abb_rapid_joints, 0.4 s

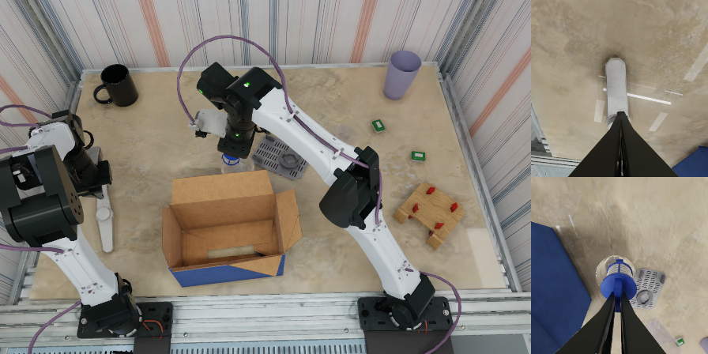R joints 48 137 146 -85 0 -28, 343 64 173, 17 18 -97, 96 -27 12, 8. L joints 18 107 71 -57 0 4, 298 408 45, -6 0 -100, 26 -96 -1, 0. Camera -169 -2 936, 50 0 -87, -2 -100 -1
T_ROB_R: MoveAbsJ [47.9,136.5,145.6,-84.9,0.0,-28.2], vmax, fine, tool0;
T_ROB_R: g_MoveTo 7.7;
T_ROB_L: MoveAbsJ [18.3,106.9,70.7,-57.3,-0.1,3.8], vmax, fine, tool0;
T_ROB_L: g_MoveTo 0.0;

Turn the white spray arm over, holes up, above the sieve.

T_ROB_R: g_MoveTo 0.0;
T_ROB_L: MoveAbsJ [19.4,103.5,70.3,-57.0,0.9,4.8], vmax, fine, tool0;
